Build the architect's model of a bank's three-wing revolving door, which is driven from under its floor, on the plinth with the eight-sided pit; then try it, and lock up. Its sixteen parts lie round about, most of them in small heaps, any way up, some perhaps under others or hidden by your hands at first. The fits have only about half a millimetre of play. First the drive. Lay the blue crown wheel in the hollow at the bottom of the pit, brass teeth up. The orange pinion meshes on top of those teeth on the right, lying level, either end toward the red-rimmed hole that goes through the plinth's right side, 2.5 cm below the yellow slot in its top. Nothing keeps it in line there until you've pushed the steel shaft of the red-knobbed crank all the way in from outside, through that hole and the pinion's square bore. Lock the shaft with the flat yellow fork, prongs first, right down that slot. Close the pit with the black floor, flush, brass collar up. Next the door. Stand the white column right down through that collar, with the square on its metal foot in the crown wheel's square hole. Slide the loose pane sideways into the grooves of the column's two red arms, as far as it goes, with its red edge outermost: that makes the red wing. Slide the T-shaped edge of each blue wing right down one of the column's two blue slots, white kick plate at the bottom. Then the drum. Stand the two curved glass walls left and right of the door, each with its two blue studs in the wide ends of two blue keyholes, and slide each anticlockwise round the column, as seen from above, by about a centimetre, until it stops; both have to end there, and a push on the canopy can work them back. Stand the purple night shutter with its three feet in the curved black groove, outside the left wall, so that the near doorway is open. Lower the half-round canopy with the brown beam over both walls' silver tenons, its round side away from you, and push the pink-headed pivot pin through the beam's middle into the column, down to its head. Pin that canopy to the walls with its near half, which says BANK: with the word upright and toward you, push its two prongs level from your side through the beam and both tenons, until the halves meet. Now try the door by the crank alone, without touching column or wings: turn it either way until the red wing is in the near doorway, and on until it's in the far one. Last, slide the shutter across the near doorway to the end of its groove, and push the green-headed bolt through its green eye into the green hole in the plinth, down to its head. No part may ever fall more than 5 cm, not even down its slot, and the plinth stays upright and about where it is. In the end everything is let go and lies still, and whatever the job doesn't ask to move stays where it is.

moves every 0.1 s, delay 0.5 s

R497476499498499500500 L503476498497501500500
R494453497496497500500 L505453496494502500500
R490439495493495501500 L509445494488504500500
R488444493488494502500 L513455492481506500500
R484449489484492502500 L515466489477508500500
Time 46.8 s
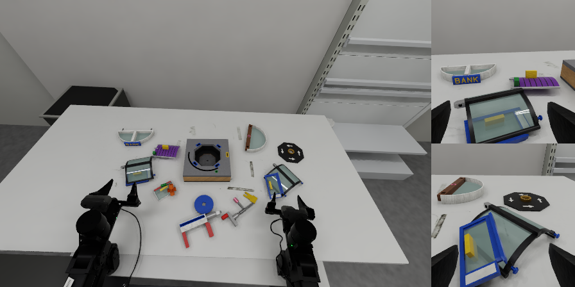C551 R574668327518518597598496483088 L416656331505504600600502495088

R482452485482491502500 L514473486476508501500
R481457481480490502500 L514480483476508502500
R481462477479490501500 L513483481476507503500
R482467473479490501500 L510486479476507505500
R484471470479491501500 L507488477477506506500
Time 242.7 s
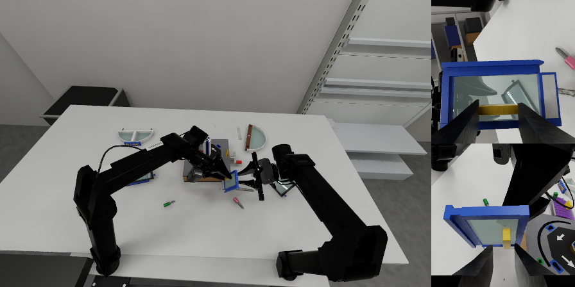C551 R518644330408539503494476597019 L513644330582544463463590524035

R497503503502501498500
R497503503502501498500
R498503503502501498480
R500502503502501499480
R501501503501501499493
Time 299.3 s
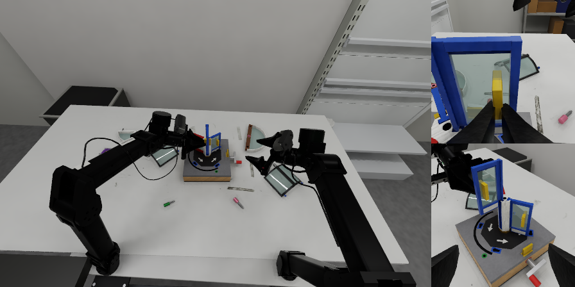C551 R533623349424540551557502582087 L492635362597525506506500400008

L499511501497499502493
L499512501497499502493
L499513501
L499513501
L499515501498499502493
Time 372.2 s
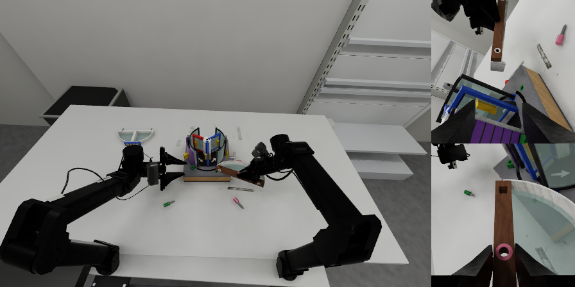C551 R518647337421561502539547579020 L472649342598516514494585447043

R478491489494495504490
R480492489495496504490
R480492487495495504490
R484493490495496504490
R486494491495497503490
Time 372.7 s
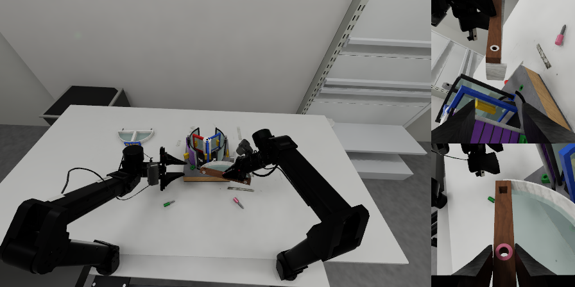C551 R506643334420559492529550581020 L472649342598516514494585447043

R488494492494497503490
R490495492495497503490
R491496491495498503490
R491495491495498503490
R490495492495497503490
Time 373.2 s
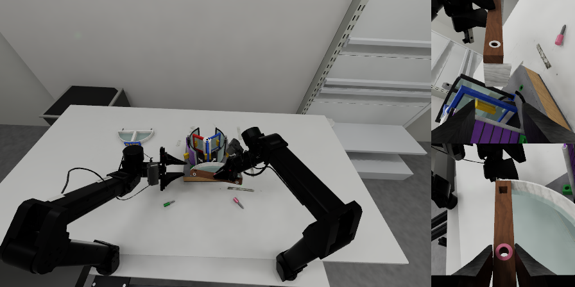C551 R499641331420559487524551582020 L472649342598516514494585447043

R493496493495498503490
R496497493495498503490
R498497494495499503490
R498497494495499503490
R498497494495499503490
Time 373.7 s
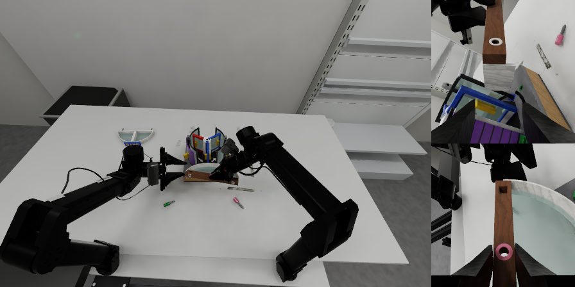C551 R495640330420558486522551583020 L472649342598516514494585447043

R497497494495498503490
R498499495496499502490
R499500497
hold
hold
hold
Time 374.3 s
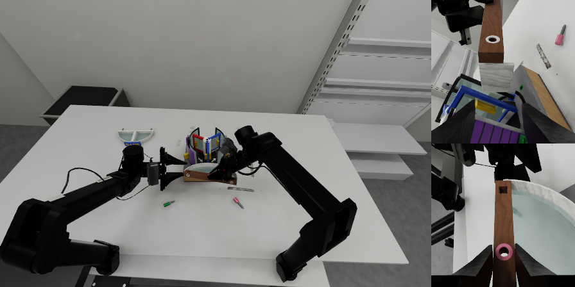C551 R494640329419556483521554581020 L472649342598516514494585447043

hold
hold
hold
L509502502
L517504504501501499500
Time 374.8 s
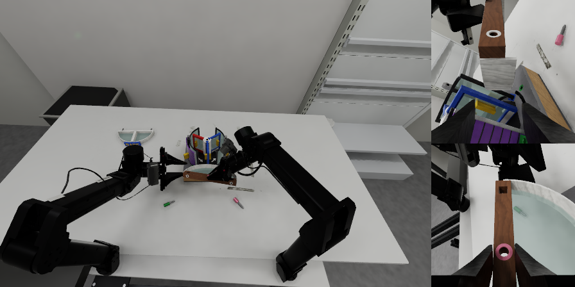C551 R494640329419555482520556581020 L472649342598516514494585447043

L517502505
L514500505
L512499505
L510500504
L506500502
L505500502
L506500502
L506499502
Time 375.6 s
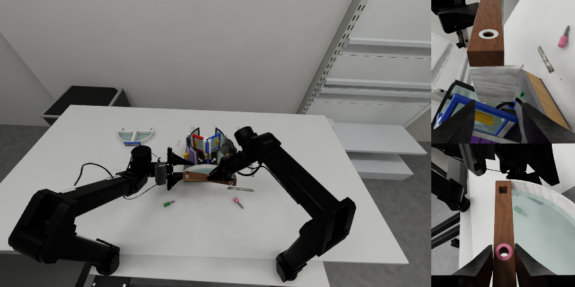C551 R494639329419555482520556581020 L479651344598515513494585447043

L505499502
L505499502
L505500501
L504500501
L502499501501500500460
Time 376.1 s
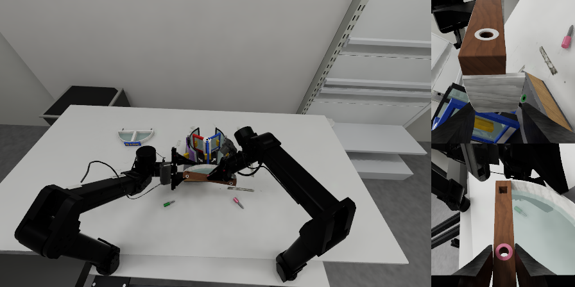C551 R494639329419555482520556581020 L482652344598515513494585447043

L501499501501500500460
L500499501500500500472
L500499501500500500475
L500499501500500500475
L500500501501500500475
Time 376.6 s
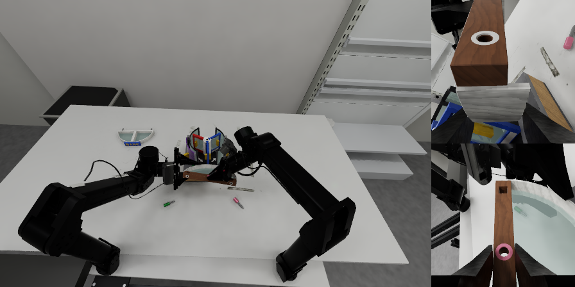C551 R494640329419555482520556581020 L484652345598515513494585447028

hold
hold
hold
hold
R500500500500500500514
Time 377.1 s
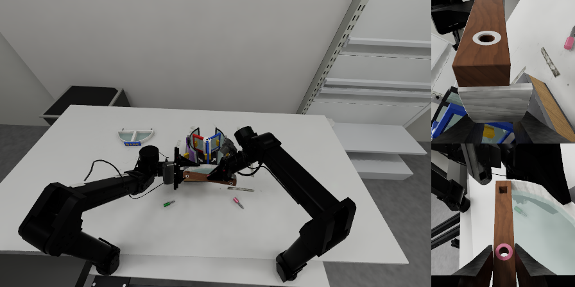C551 R494639329419555482520556580020 L484652345598515512494585447026

R500500500500500500512
R500500500500500500509
R501502501 L500498499
R502502501 L500498499
R501502501 L500498499
R507498502 L500498499
R513494504 L501498499
R523486506
R529481506
R520488502
R507496498
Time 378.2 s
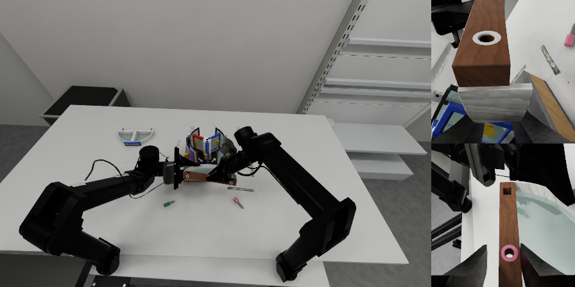C551 R494639328418555481519556580031 L484652345598516513494585448026

hold
hold
hold
hold
hold
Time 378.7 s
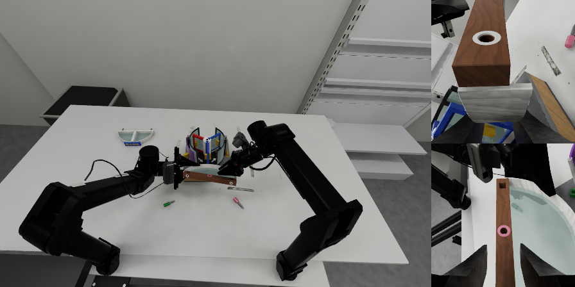C551 R504633331419556483521555581031 L484652345598515513494585448026

hold
R505498506504502501540 L491488501503499499490
R510497511507505501540 L482476502506497499490
R513497513510506502540 L477471503508497499490
R514498514511507501523 L477473504508497500490
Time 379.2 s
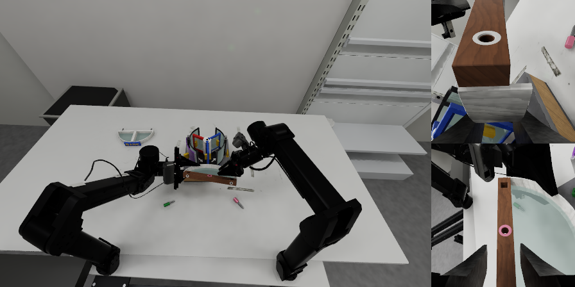C551 R503633330419555482520556581031 L485652345598515513494585448026

R516499516512508500510 L478473505509496501490
R517500516511509500500 L479470505510496500490
R518499517512510499500 L481471507510497501490
R519499518512510499500 L484470510511497501490
R519498517512510499500 L486471511511498501490
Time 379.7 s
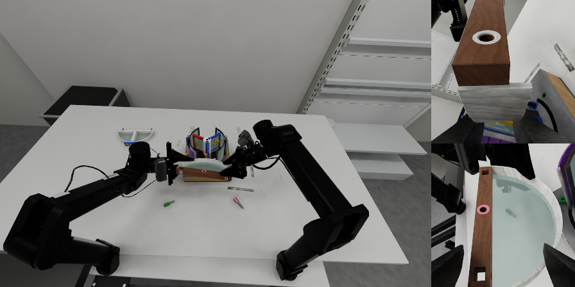C551 R507631334416553493523547585085 L477642346598512517497589455026

R518497515512510500500 L490477521510496501490
R518495514512510500500 L494482530509495502490
R518494514512509500500 L496485532509495502490
R519494513512509500500 L500491535508495501490
R520493512512510500500 L504497539507495501490
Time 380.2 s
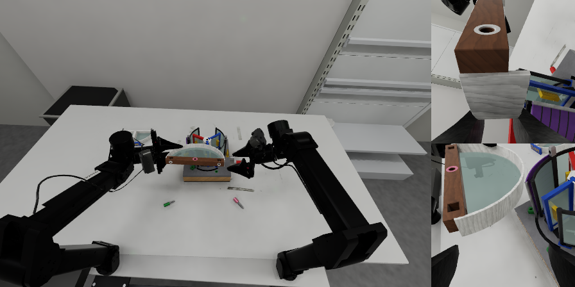C551 R515629341415551513534532588087 L469626351596508526500596473026

R519492511511510500500 L506500540506495501490
R519492511511510500500 L507502538506495501490
R520493510511510499500 L508504538506495501490
R520492510512510499500 L509506538506495501490
R513495507508507500500 L509511538506495501490
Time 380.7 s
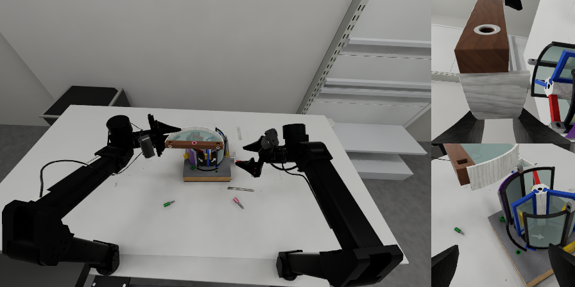C551 R524626345418545534545516588087 L469619366595505530500599486026

R506498504503504500500 L508515534506496500490
R502500502 L507515530505496500490
R502501502 L504510522504497500490
R502501502 L502510515503497500490
R502501502 L501513511503497500490
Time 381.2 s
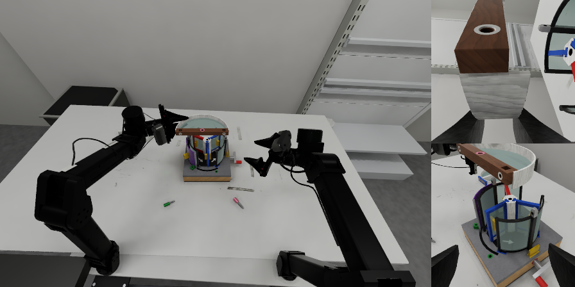C551 R532622348423538551555501583087 L475622384594502535500600495026

R502500502 L501514510502497501490
L500513509501497501490
L500510508501497500490
L499509507
L499509505
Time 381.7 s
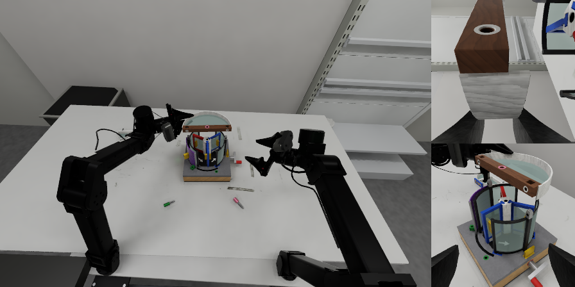C551 R532622349423538551556502583087 L477627391593500536500600500026

L498510505
L498511505
L498509505
L498505504
L498503504
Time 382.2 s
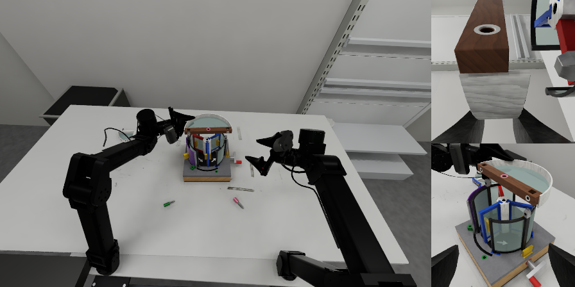C551 R532622349424538552557502582087 L478631393593500537500600501026

L499503504
L499503504
L498502504
L498502503
L499502502
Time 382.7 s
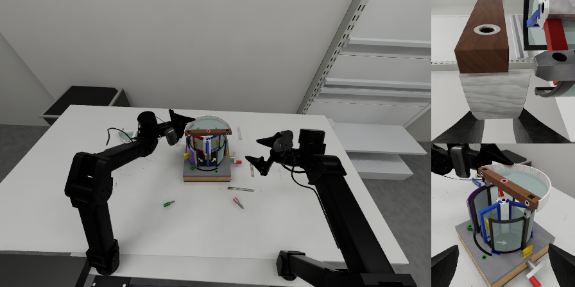C551 R532622349424538552557502582087 L478633393593500537500600501026

L499502502
hold
hold
hold
hold
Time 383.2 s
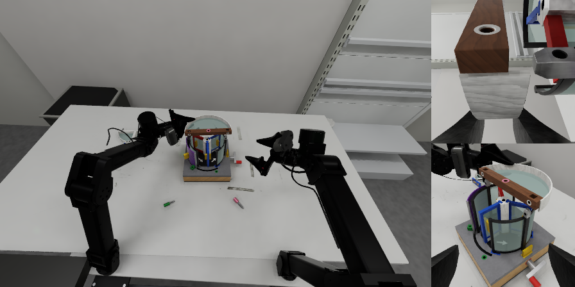C551 R532622349424538552557502582087 L477633393592500538500600501026

L499501500500500501490
L499502500499501501490
L499502500
L500502499499502501490
L501503499
L501502498
L501501498
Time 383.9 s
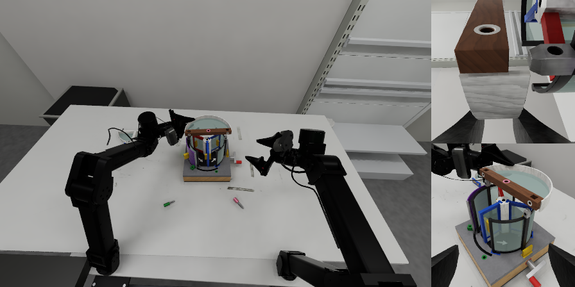C551 R532622349424538552557502582087 L477634394592500539499600500026

hold
hold
hold
hold
hold
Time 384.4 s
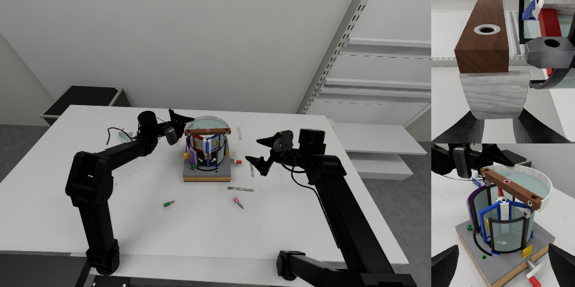C551 R532622349424538552557502582087 L477635394592501539499600499026

hold
L500502500501502500490
L500503500501504500490
L500504500501503500490
L500503500
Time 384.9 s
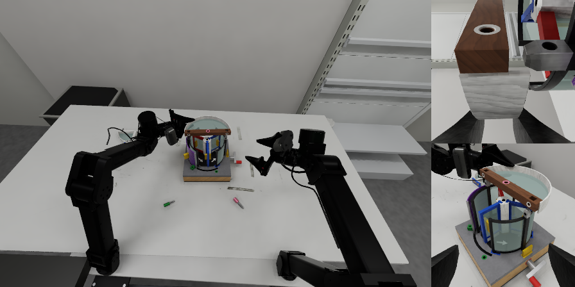C551 R532622349424538552557502582087 L477635394593502538498600499026

L500502500
L500504500
L500504500
L500504500
L500504500
L500504501
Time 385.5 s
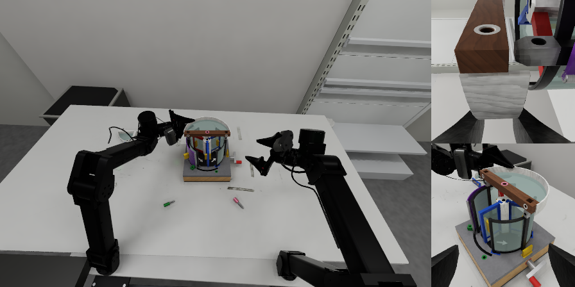C551 R532622349424538552557502582087 L477636394594501534499600500026

L500504501
L500504501
L500506501
L500509501
L500511500
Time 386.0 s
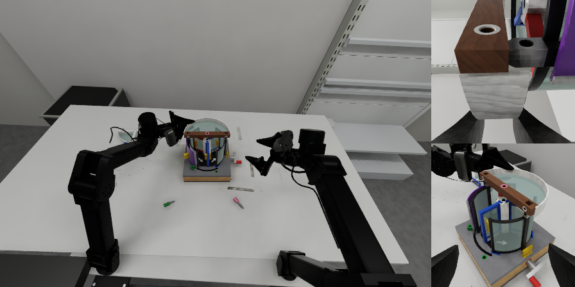C551 R532622349424538552557502582087 L477637394594501534499600500026

L500513500
L501515500
L500500500500500500490
L500500500500500500490
hold
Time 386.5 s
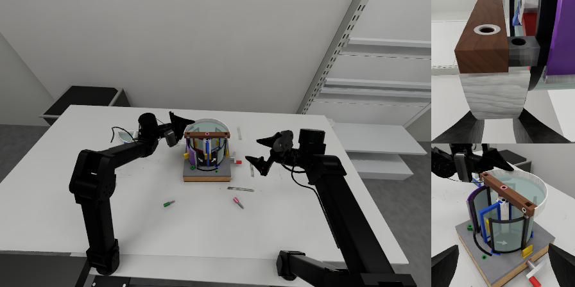C551 R532622349424538552557502582087 L477638394594500534499600503026

hold
hold
hold
hold
hold
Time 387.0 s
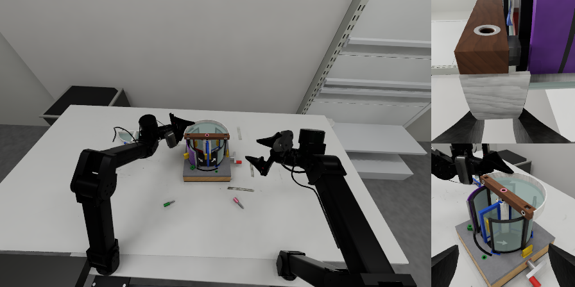C551 R532622349424538552557502582087 L477640394594500534499600502026

L501502500499501500490
L502503501
L501506501498501501490
L501508501
L500509501499500502490
L500510500
L500512500
L500514500499500503490
L501514501498500503490
L500514501498500503490
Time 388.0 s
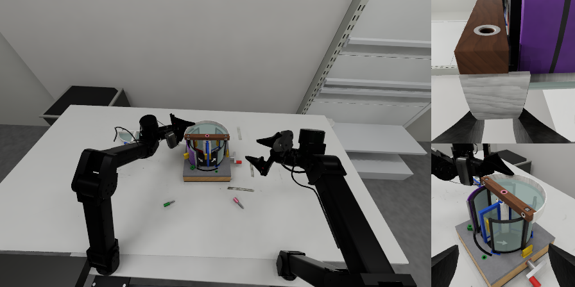C551 R532622349424538552557502582087 L477641394594501533498600501026

L500514500498500502490
L500514500
L500514500498500502490
L500500500500500500490
L500500500
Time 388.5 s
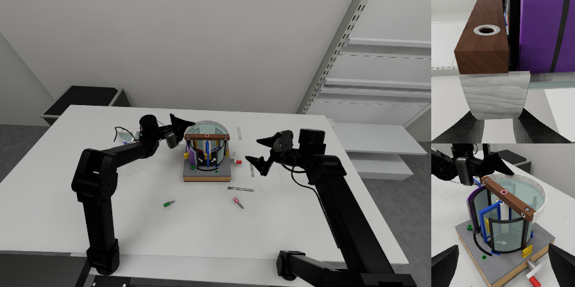C551 R532622349424538552557502582087 L477640394594501533498600502026

hold
hold
R494511501493501498460 L500502500499500500516
R488521503485503495460 L500502500499500500516
R486529502480504493467 L489501496499500500513
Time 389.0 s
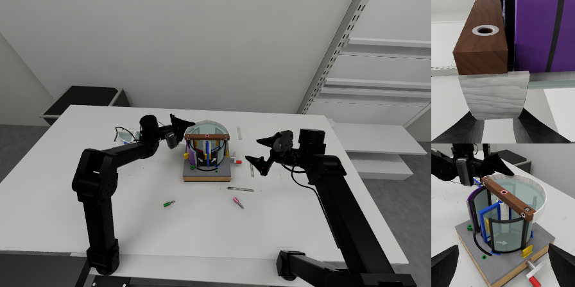C551 R532622349424538552557502582087 L477641394594501533498600503026

R487531499479504492487 L477496491
R488531497479504491500 L468492488494499498540
R488530495480504490500 L466488487489498497540
R489530492481504489500 L475482488484498496533
R490530490481503488500 L483481489481497495514
R491529489482503486500 L488483490478497495505
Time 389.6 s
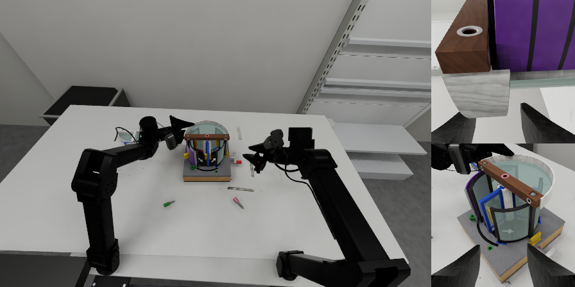C551 R527631350429554545560514579041 L473643393594502534497600502041

R493528487483503485500 L488484490477496494500
R494527485484502484500 L489485489477495494500
R496526485485502483500 L490485488478495494500
R497525483486502482500 L490486488478495494500
R499523482487502482500 L490486487478494494500
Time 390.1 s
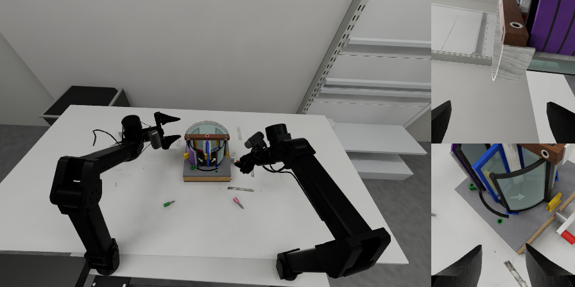C551 R522645347443577528567525570041 L461638388592507537502597478087

R501521482488501481500 L491486486479494494500
R502520482489500480500 L492485485479494494500
R503518482490500479500 L492486484479494494500
R505516482491499479500 L492487482479493494500
R506514482493499479500 L492488481479493494500
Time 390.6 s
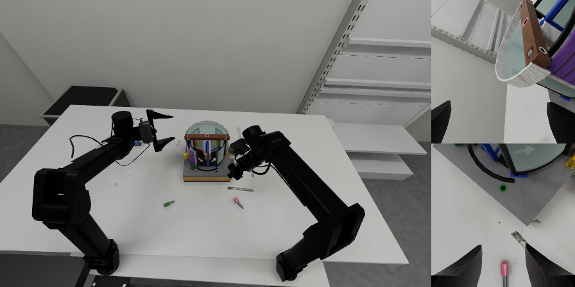C551 R519656340466594510575521563041 L456633382590514541512583446087

R507512483494498478500 L492488480479493494500
R508519485495498480500 L493489479479493494500
R511527486496498482500 L493489478480492494500
R509519491497499489500 L494489477480492494500
R504508497499500495500 L494490476480492494500
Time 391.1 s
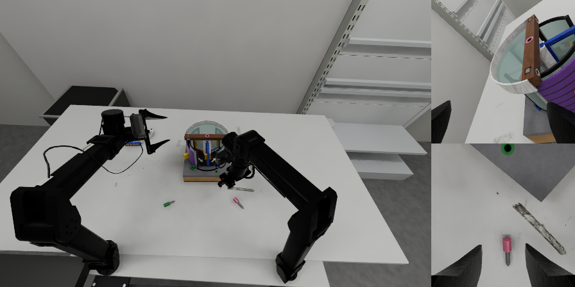C551 R519664333496600496577506563041 L453628373588521543523560424087

R502502499 L495491476481493495500
R502502498 L495492479484493495500
R502502498 L496492482487494496500
R502502498 L497493486490495497500
R502502498 L498493489493496498500
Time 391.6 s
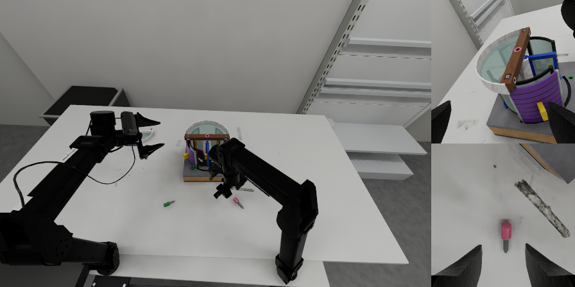C551 R521671328517598491575493565041 L449624362585530544536530412087

R502501498 L499493491495497498500
L499493491496497498500
L498493491496497498500
L498493492496497498500
L499493493497497498500
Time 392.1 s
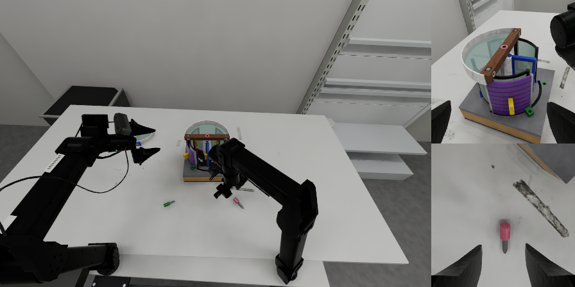C551 R521671328517598491576493565041 L448623354582536544544508411087

L499493496
L500493498
L500494499
L500493499
L500493500
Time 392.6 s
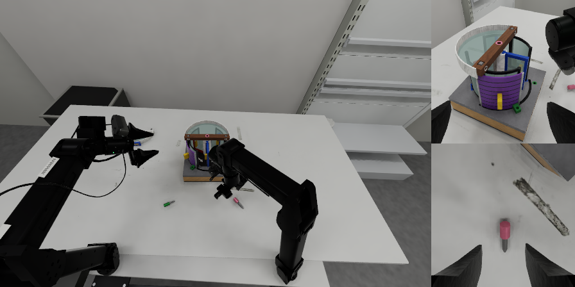C551 R521671328518598490576493565041 L447623350582538544547499412087

L500493500
L500495500
L500496500
L500498501
hold
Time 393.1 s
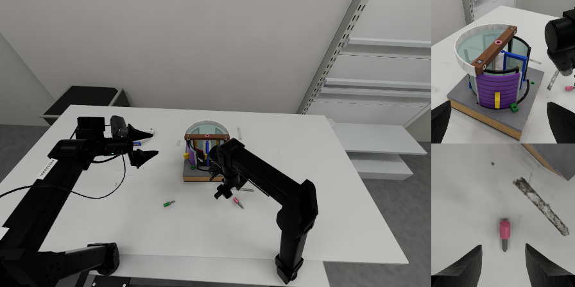C551 R521671328518598490576493565041 L447622350581538544548499412087

hold
hold
hold
R503513499500500501500
R506525498500500502500
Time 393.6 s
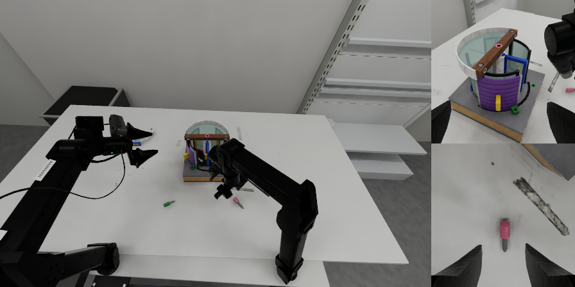C551 R521671328518598490576493565041 L447621350581537545548500413087

R504525501501500503500
R501518503502500504500
R499512503502499503500
R499509503502499503500
R499506503
R499504502
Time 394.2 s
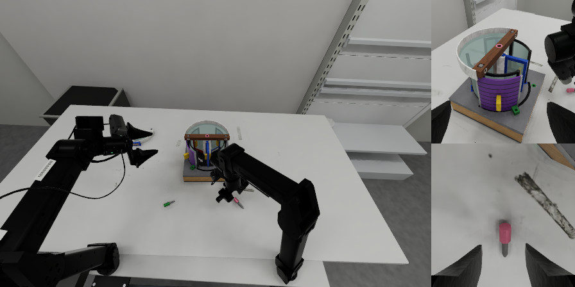C551 R524679326519598489576493565041 L447621350581537545548500413087

R499503502
R499502502
R498500502501500502460
R498499502501500501460
R499499502500500501475
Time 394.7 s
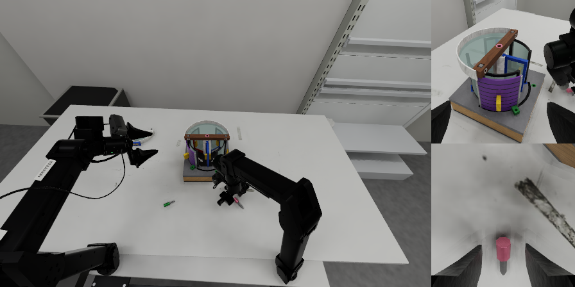C551 R525684326517598490576493565041 L447621350581537545548500413087

R499499501500500501487
R498499501500500502487
R499499501500500501487
R499492501
R499485501
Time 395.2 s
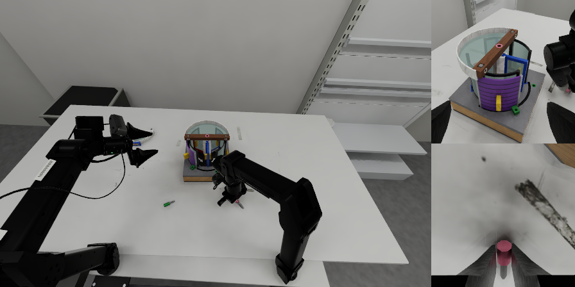C551 R525685327517598490576493565014 L447621350581537545548500413087

R500473500
R501463498
R502474497
R502490496
R501499497
hold
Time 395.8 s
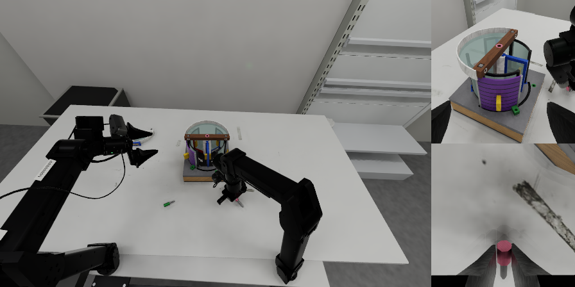C551 R524680328516598491576493565014 L447621350581537545548500413087

hold
R493487509506500505490
R486475519513501510490
R482466524517501513490
R481465525517502513490
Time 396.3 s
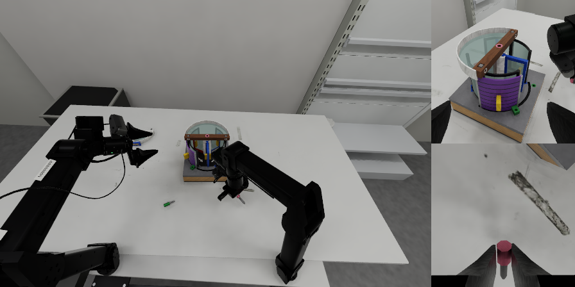C551 R524673327516598491576494565014 L447621350581537545548500413087

R482465524517502513490
R482464524517502514490
R483463524517502514490
R483462524517503514490
R483461525517503514490
R483460525518502515490
